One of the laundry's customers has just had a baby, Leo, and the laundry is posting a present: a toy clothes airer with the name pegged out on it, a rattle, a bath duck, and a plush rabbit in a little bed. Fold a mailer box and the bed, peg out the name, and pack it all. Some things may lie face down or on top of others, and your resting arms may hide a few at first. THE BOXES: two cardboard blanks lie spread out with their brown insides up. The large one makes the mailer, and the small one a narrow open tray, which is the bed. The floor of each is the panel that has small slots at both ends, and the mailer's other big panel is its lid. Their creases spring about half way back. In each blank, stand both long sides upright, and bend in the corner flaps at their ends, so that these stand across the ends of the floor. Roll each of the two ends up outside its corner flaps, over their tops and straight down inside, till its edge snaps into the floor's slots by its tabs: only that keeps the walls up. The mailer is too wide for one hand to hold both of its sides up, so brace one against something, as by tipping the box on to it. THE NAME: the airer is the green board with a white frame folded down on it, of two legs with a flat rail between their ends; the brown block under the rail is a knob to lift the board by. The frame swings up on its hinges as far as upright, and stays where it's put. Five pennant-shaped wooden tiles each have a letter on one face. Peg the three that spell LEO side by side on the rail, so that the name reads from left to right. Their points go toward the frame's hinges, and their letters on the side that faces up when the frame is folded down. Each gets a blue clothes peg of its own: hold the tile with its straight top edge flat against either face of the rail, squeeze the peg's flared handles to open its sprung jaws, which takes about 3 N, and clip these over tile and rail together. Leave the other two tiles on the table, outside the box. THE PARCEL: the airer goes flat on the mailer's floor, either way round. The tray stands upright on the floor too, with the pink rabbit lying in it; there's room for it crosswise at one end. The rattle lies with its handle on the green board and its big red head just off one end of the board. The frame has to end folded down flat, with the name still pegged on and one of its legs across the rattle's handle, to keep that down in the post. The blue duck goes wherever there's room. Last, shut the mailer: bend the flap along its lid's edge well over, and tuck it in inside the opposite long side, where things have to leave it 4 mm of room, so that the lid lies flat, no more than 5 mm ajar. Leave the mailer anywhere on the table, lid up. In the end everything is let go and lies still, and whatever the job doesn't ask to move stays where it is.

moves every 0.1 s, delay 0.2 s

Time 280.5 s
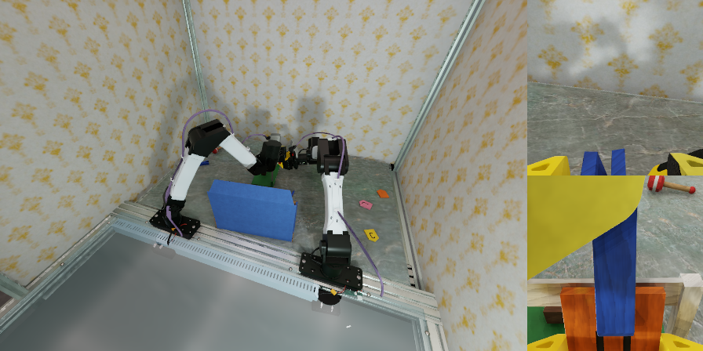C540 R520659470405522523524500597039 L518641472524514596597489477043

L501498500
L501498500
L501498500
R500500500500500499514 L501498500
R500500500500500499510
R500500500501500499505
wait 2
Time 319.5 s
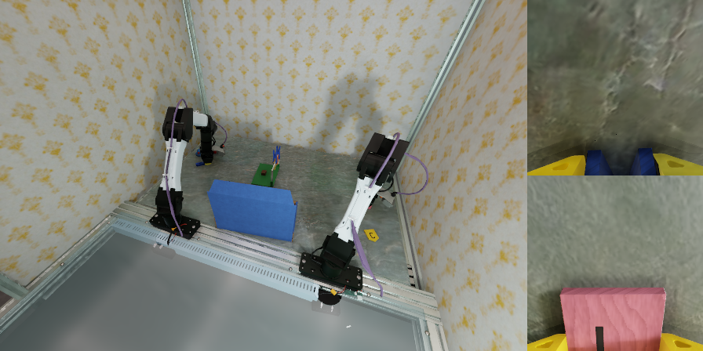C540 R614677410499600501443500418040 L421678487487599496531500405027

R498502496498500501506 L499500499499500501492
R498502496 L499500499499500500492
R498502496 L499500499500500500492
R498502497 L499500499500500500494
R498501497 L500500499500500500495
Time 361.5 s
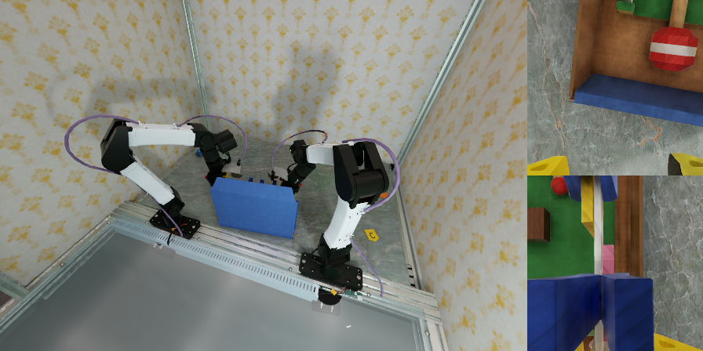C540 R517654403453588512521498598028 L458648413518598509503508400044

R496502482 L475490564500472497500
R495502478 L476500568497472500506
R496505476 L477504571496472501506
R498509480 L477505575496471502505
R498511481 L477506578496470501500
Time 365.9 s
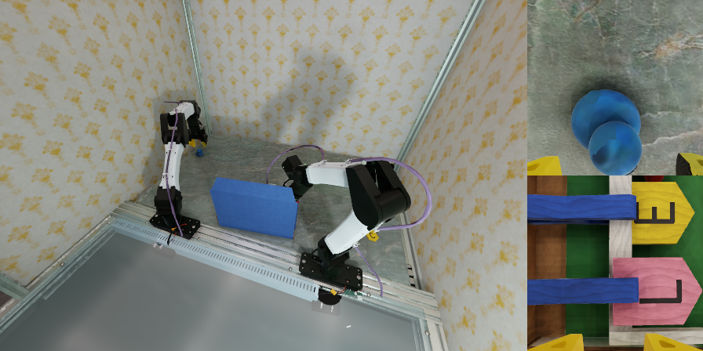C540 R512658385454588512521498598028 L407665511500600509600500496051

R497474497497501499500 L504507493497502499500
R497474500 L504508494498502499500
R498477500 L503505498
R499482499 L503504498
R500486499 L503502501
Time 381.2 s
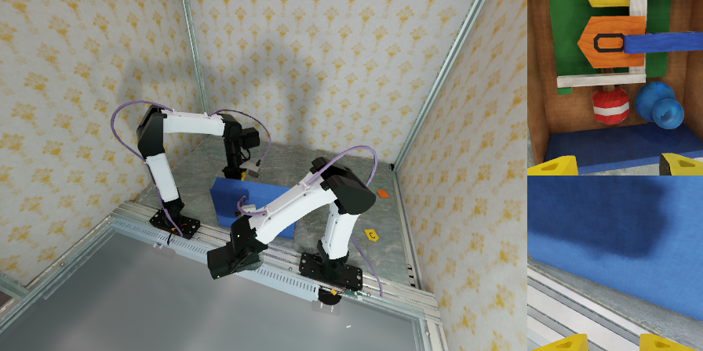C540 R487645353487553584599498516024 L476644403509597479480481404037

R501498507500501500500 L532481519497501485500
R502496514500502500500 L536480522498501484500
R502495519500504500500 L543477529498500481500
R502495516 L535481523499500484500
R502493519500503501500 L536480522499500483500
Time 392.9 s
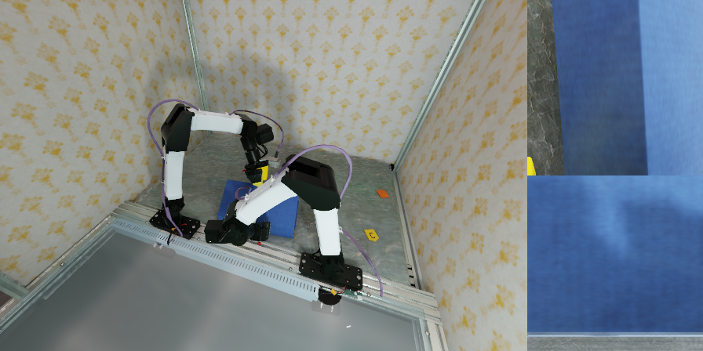C540 R490664372516567572598499479086 L499646409531587461477467408075

L499504501504499500500
L501503502504499499500
L502500502505499499500
L502498503505499499500
L502496503505499499500
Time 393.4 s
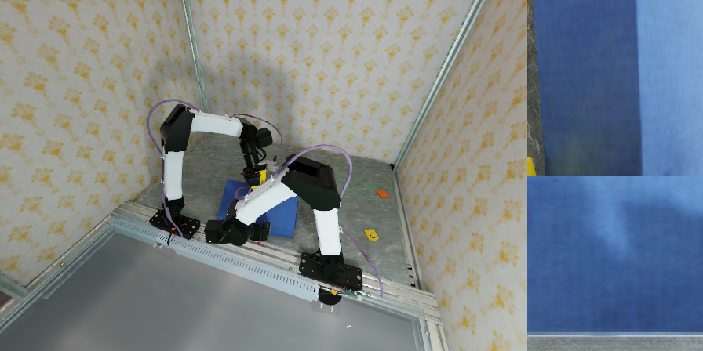C540 R490664372516567572598499479086 L498649407529587460479465409075

L501495504505499499500
L500496504504499500500
L500496504504499500500
L500497504504499500500
L501497503503499500500
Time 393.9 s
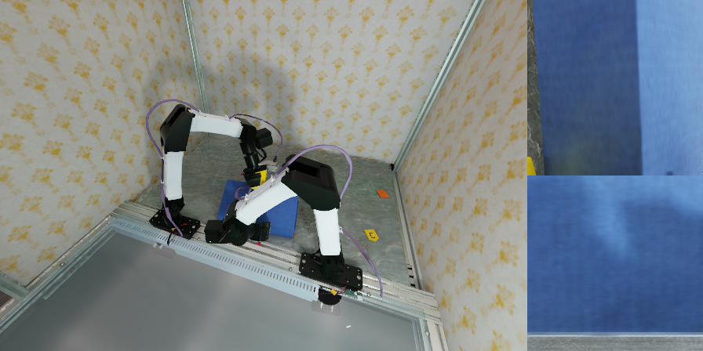C540 R490664372516567572598499479086 L498649407529587461479466408075

L501498502
hold
hold
hold
hold
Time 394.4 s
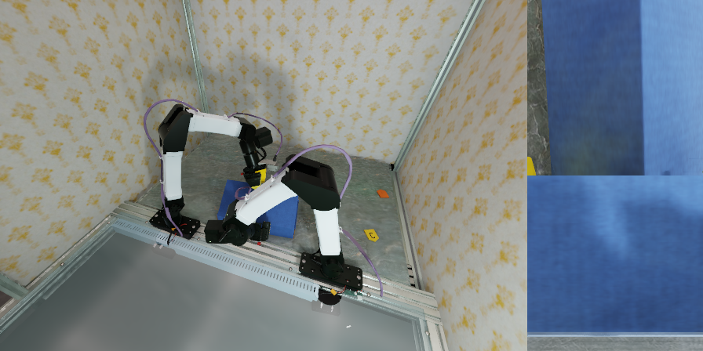C540 R490664372516567572598499479086 L498649408529588464480468407075

L501499499
L500499498500501499500
L500498497
L499498496
L497500491499503500500
L496504487499504501500
L494507485498504502500
L493508485498503503500
L494507488498503503500
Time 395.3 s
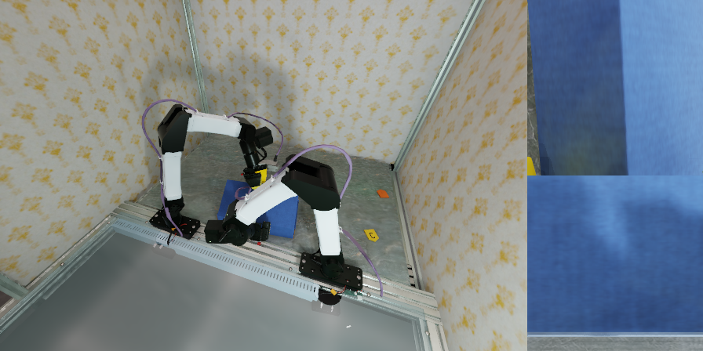C540 R490664372516567572598499479086 L498648405529588463478469408075

L493507486497503503500
L493508485496503504500
L492508483495504504500
L491508480495504504500
L491509479494504504500
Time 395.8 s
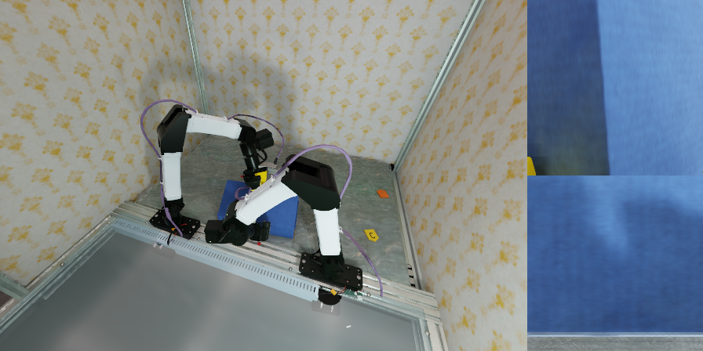C540 R490664372516567572598499479086 L498649404528589465476471407075

L491507481494503504500
L492505483493503504500
L492504484493502504500
L492504484493502504500
L492504485493502504500
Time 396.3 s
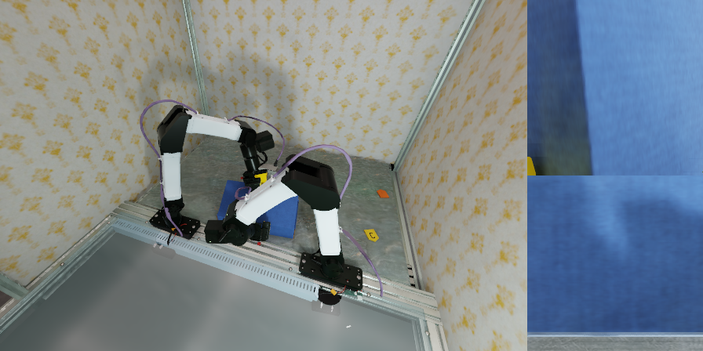C540 R490664372516567572598499479086 L498650403527590465475472407075

L492504485494502504500
L492503487494502503500
L493502490494501503500
L494501493495500503500
L495501495497500503500
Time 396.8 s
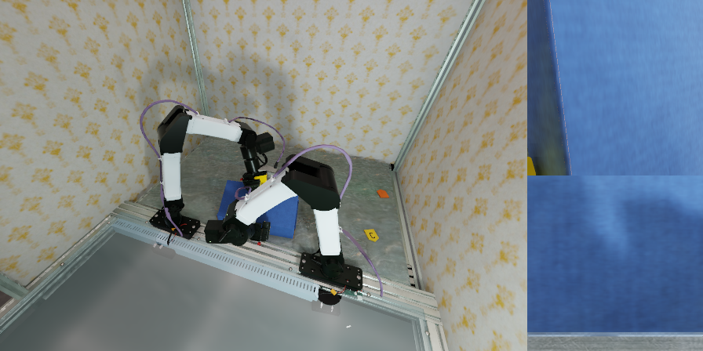C540 R490664372516567572598498479086 L497651401525589463474470408075

L495502497498500502500
L496502498
L496502499
L496502500
L497502500
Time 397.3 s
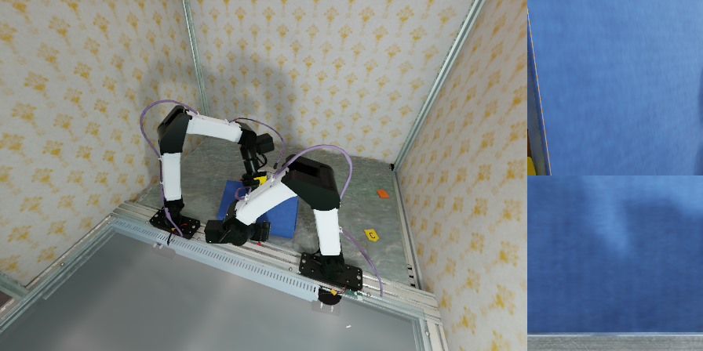C540 R490664372516568572598498479086 L497651399525588460474467409075

L497502500
L497502500
L497502501
L497502501
L498501501
L500500502
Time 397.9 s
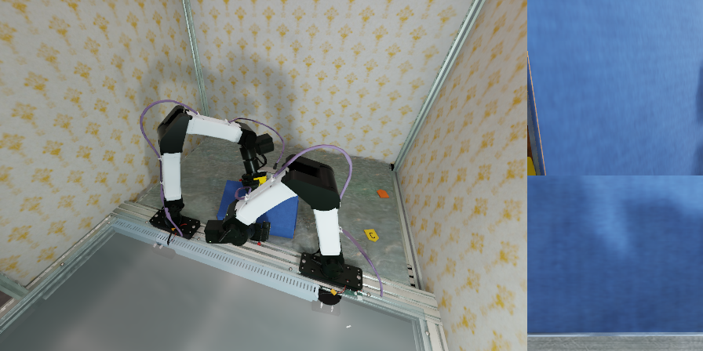C540 R490664372516568572598498479086 L496651399525588460474466410075

L501500503
L501500503
L502502505
L503503507501499501500
L503505508501499501495
L504507510500498502495
L505508512500498502494
L506508514500497502494
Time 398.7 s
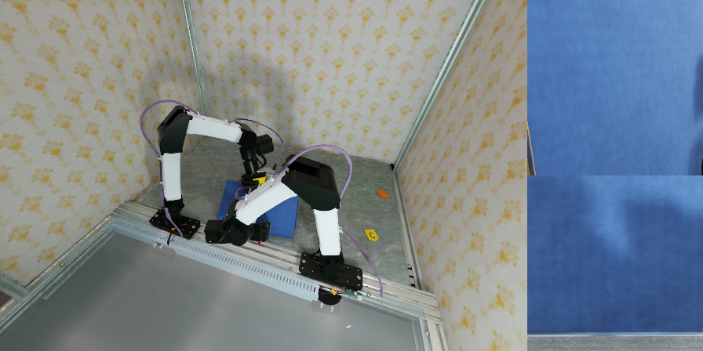C540 R490664372516568572598498479086 L495652398523588459474465410072

L506506514501497501494
L507505514501497500494
L507506513501498501494
L508508513500498501494
L508507512501498501494
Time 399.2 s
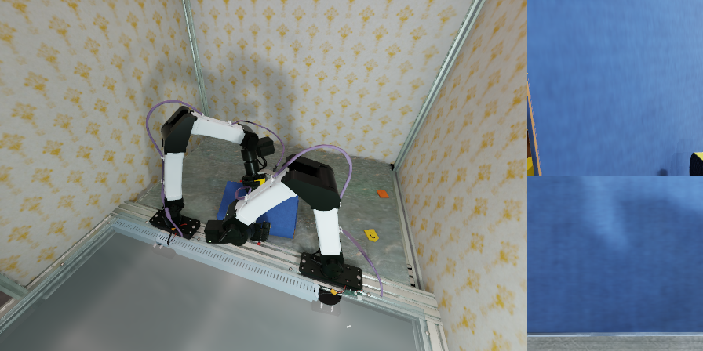C540 R490664372516568572598498479086 L495655400521588458477462410062

L507506511501499500494
L507505510501499500494
L508506511502499500494
L508508512
L508508513503499500500
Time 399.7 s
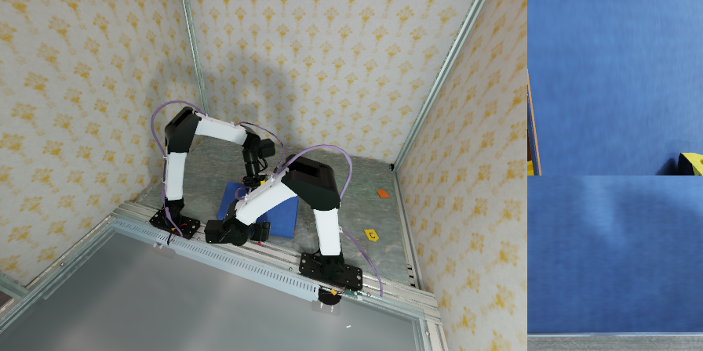C540 R490664372516568572598498479086 L495656400518588455478459411052

L509508514503498500500
L509508514503499500500
L509507514503499499500
L509505513503499498500
L509505513504499498500
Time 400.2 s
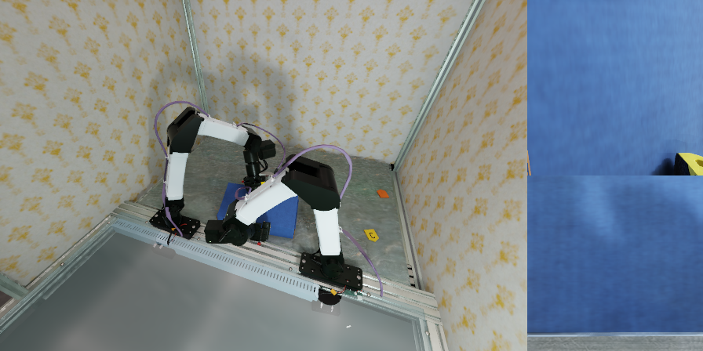C540 R490664372516568572598498479086 L495658400517587454480458412050

L509505513504499498500
L509505513504499498500
L509504513504499497500
L509502512504499497500
L508500511504499496500
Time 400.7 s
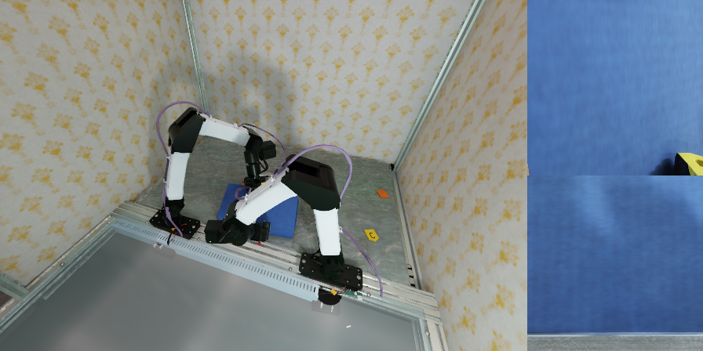C540 R490664372516568572598498479086 L495658400516587454480457412050

L508499511504499496500
L508499510504500496500
L508499509504500496500
R500502499 L508500507504500496500
R500502499 L506500505503500497500
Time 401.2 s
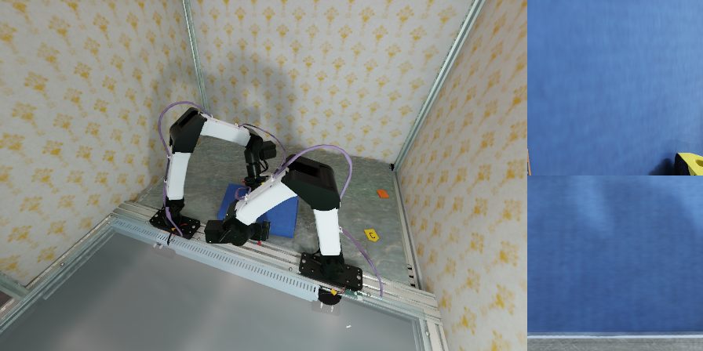C540 R490664372516566573598499479086 L495659401515587454481457412050

R500502499 L505500504502500497500
R500502499 L505499503502500497500
R499502499 L504499502
R499502498 L502499500
R499502498 L501499499
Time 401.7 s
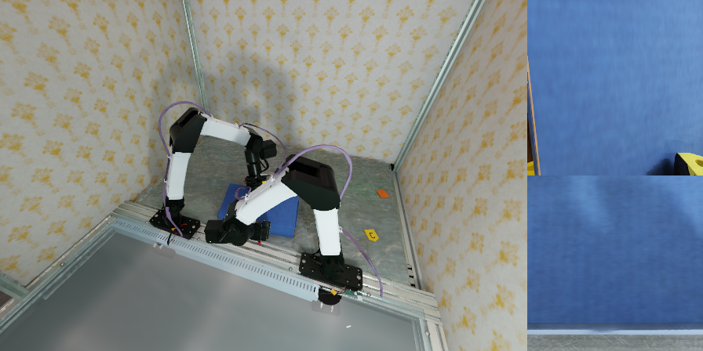C540 R490664372517566573598499479086 L496659403517588456481459411050

R499502498
R499502498 L501499499
R499502499 L500499498
R499502499 L499498498
L499499498
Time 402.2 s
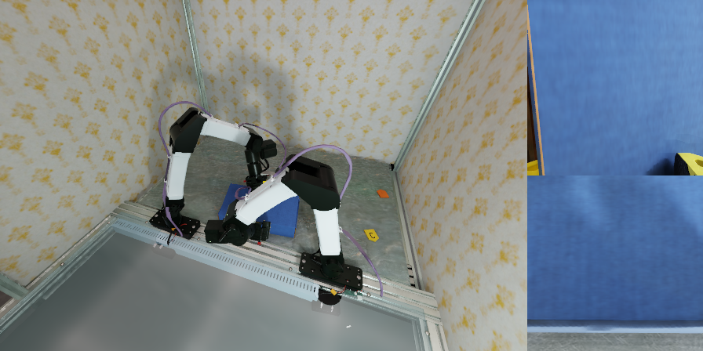C540 R490664372517566573598498479086 L497659403518589457480461410050

L499499498
L499499498
L499499498
L499499498
L499499498
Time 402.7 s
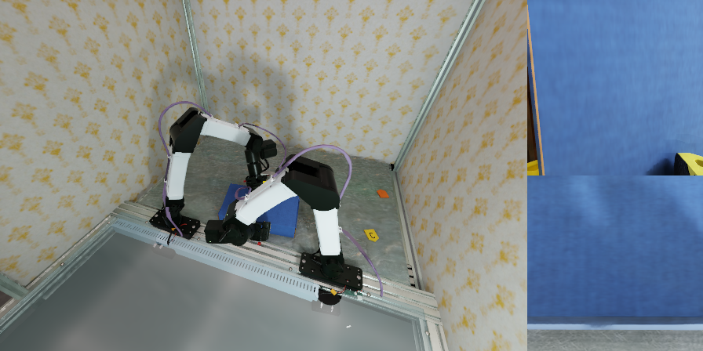C540 R490664372517567572598498479086 L497659403518589457480461410050

L500498500500500500506
L500497502500499499506
L499497503499499500512
L497497503498498501509
L495497503498498502513
L495499503498498503509
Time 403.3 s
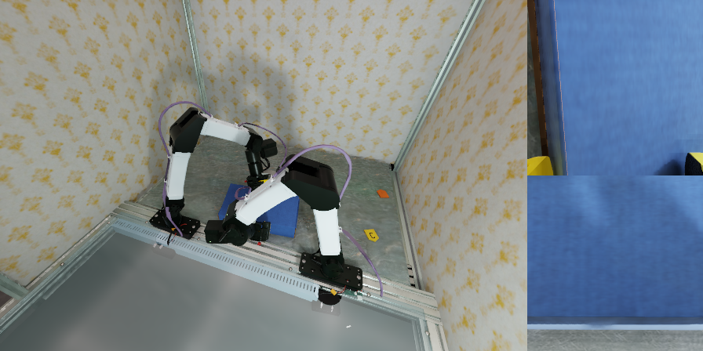C540 R490664372517567572598498479086 L499659405521589459480463409061

L495499503497498503514
L495500504497498504510
L495500502497498504509
L496500500497499504500
L495501498497499504500
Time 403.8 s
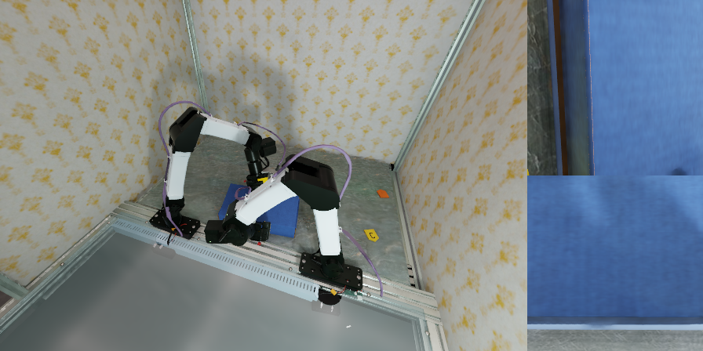C540 R490664372517567572598498479086 L499659407522589460481464409081

L495501498497499504500
L495501498497499504500
L495501498497499504500
L495508498496499506500
L494514498495499508500
L493514497495500508500
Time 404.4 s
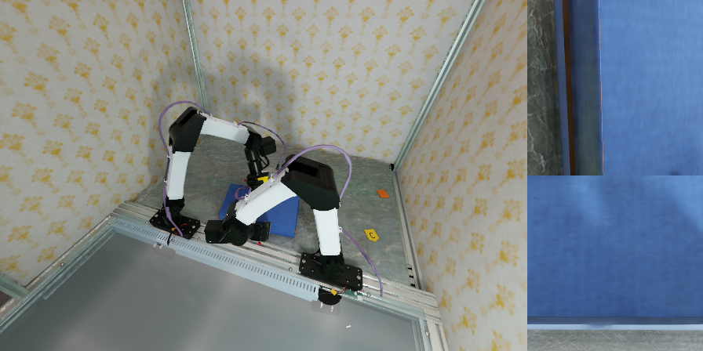C540 R490664372517567572598498479086 L499659408523589461481464408085

L493515496495500507500
L493513496495500507500
L493515496495500507500
L493513496496500506500
L493511496496500506500
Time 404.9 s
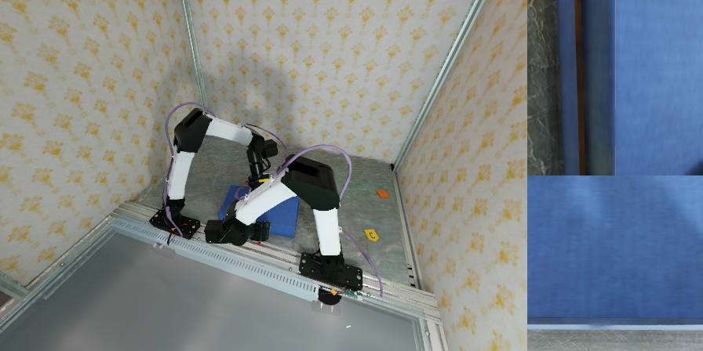C540 R490664372517567572598498479086 L499663408519589458484461410085

L494511497496500505500
L494513497496499506500
L493515497496499506500
L494511497496500505500
L494509497497500504500
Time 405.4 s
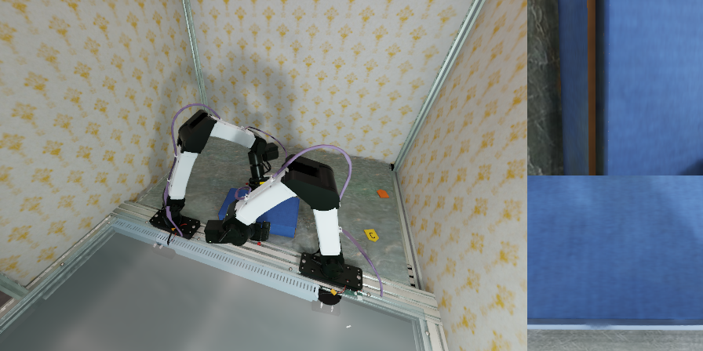C540 R490664372517567572598498479086 L499666408516588456485458410085

L494509497498500504500
L495508497498500504500
L495509497498500504500
L495509497498500504500
L495508497498500504500
L495508497499500504500
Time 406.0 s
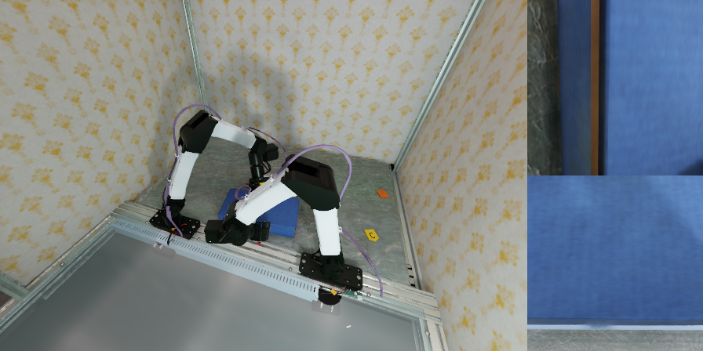C540 R490664372517567572598498479086 L499667408516588455486457411085

L495508498500501503500
L495507498500501503500
L495507498500501503500
L495507498500501503500
L495507498500501503500
L495507498500501503500
L495507498500501503500
L495507498500501503500
L495507498500501503500
R498492491 L495494498500501503500
R496485483 L495481499500501503500
R497479479500499499500 L498470509502501500500
R501478475500497498500 L502461519503500495500
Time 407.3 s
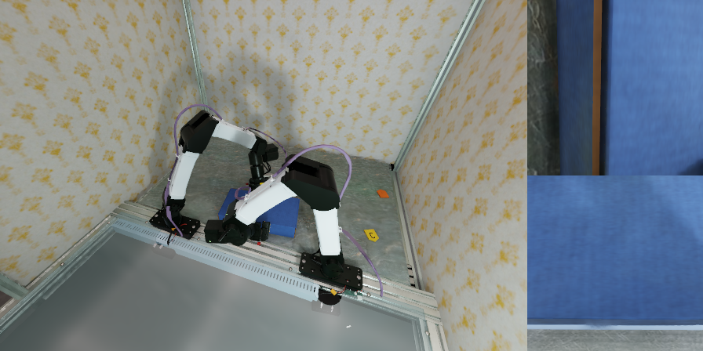C540 R489664372516567572598499479086 L499667408515587453487455412085

R507482480500498497500 L502464520503500493500
R509480483501496497500 L501465526504500491500
R507476485503493498500 L503465527504500489500
R505472486503490500500 L506462529505501487500
R505474490503492501500 L505468521504501489500
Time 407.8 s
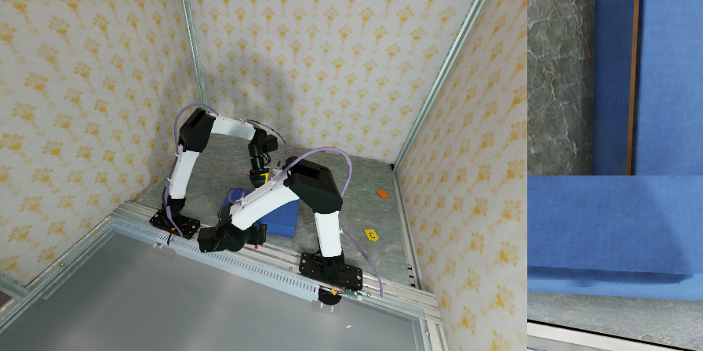C540 R486659365513567573599498484086 L500660415519588456487458410085

R507476493504492499500 L504471516503501490500
R509480495505492497500 L504473511502502491500
R510482495505492496500 L505473511501502491500
R510482496505493496500 L505474511501501491500
R512483498505494496500 L504478508500501492500
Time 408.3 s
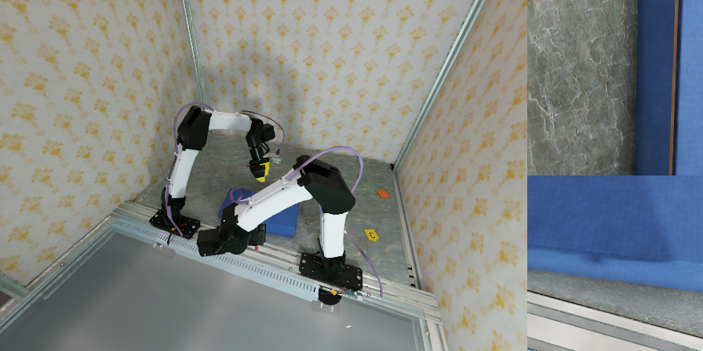C540 R484653360504567575600501494086 L502653427528588463483466407085

R512485498505494496500 L504481504499501493500
R512486499505495497500 L505482503499501493500
R512486499505495497500 L505482503498501493500
R512487499505495497500 L505482503498501493500
R511487499505495496500 L505482503498501493500
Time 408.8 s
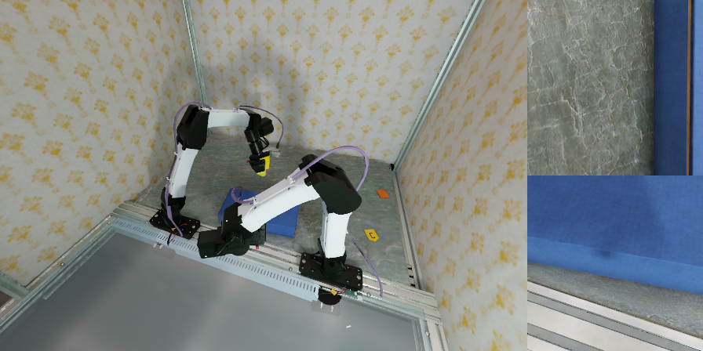C540 R484651359500565576600501499086 L503649431533588466482471406085

R511488500504496497500 L504484500498501494500
R511490500504497497500 L503486498498501495500
R511490501504498497500 L503487496498501495500
R512491501504498497500 L503487496498501495500
R511491501504498497500 L503487496498500495500
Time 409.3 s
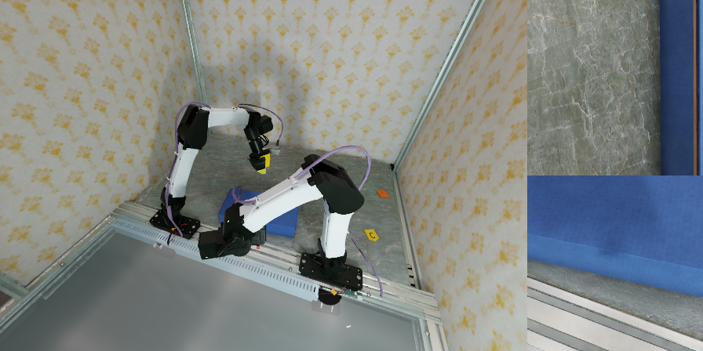C540 R484650358498565576600501502086 L503648433535588466481471406085

R511491501504498498500 L503487496498500495500
R510492501503498498500 L502488497498500496500
R507495501 L501489498499500497500
R503498501 L501490499
L501491500
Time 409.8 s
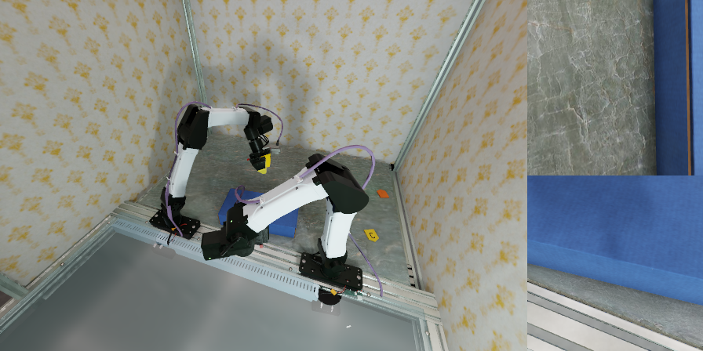C540 R486648358498563578600499504086 L504647432536586464480469407085

L500493500
L500494500
L499495500
L499495500
L500496500
L500497500
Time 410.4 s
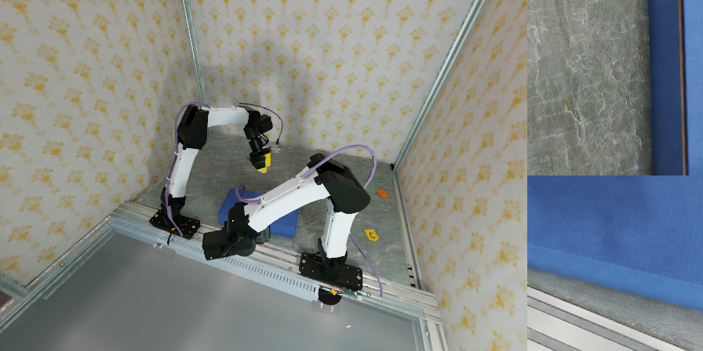C540 R487647358498562578600498504086 L504646432537585463480469407085

hold
hold
hold
hold
hold
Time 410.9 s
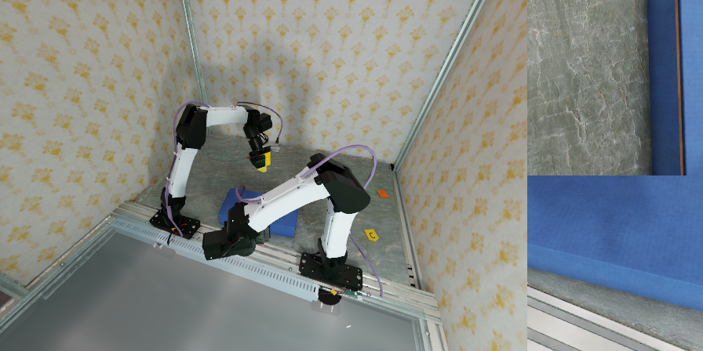C540 R487647358498562578600498504086 L504644432538585464480470407085

hold
hold
hold
hold
hold
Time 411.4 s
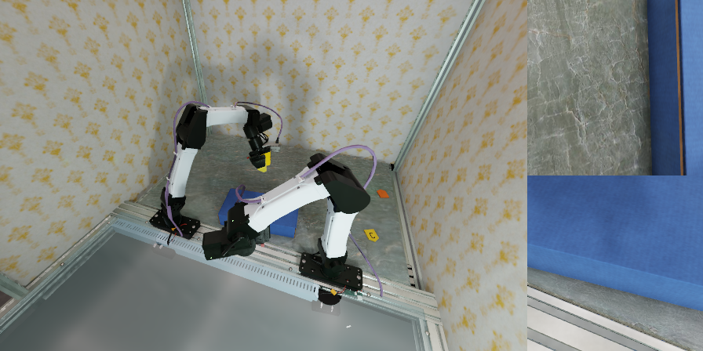C540 R487647358498562578600498504086 L504644432538585464480470407085

hold
hold
hold
hold
hold
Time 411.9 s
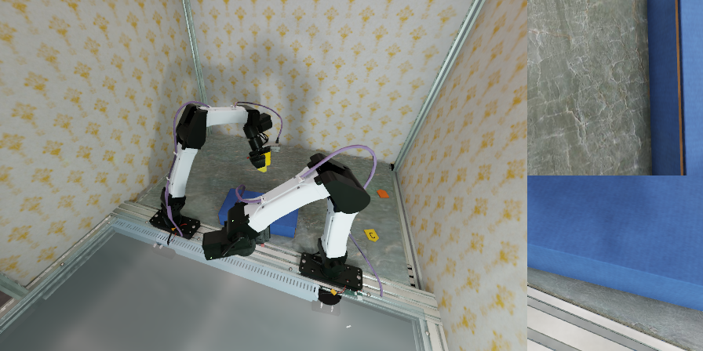C540 R487647358498562578600498504086 L504644432538585464480470407085

done
